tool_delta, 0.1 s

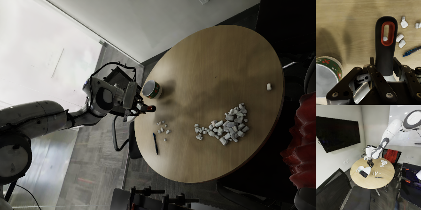R -654 591 453, 3 100 0, -27 1 -96, 39. Camera 741, -60 64 48, 73 68 0

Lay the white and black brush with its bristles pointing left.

R471488519499498466462
